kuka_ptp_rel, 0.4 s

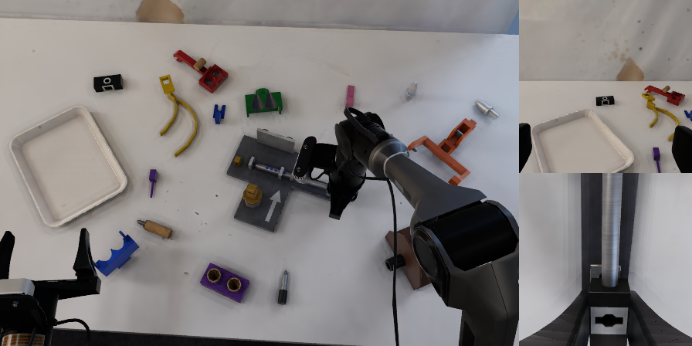R joints 18 122 -82 -1 55 -51, 368 -136 27, 1 -2 -100, 96 -28 2, 24. L joints 3 -2 0 2 12 0, 183 317 219, 99 12 -11, 11 -99 -7, 100. Camera -1 -14 873, 43 4 -90, 6 -100 -2

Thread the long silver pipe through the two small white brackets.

R: PTP_REL {A1 1.22, A2 1.45, A3 -2.52, A4 0.01, A5 1.02, A6 1.21}
R: GRIP(0.0)
